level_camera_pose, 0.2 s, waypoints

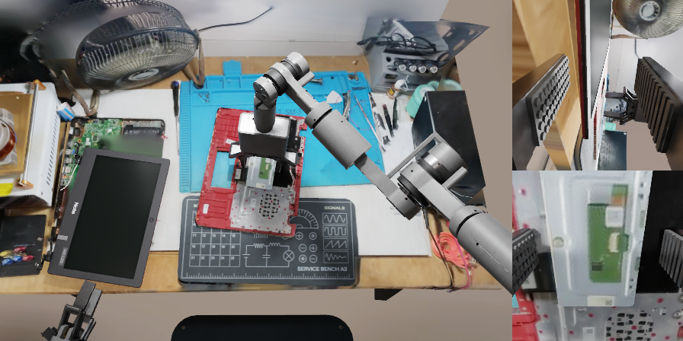R 16 1110 465, 0 100 0, 99 0 -15, 76. L -332 1093 182, 28 10 96, 2 -100 9, 43. Camera 1130, 0 93 38, 100 0 0
R504777366500600500599500485076 L417773296528510596502400509043

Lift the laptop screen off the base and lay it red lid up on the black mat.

R504772369500600503599501485076 L418775297528508596502400508046
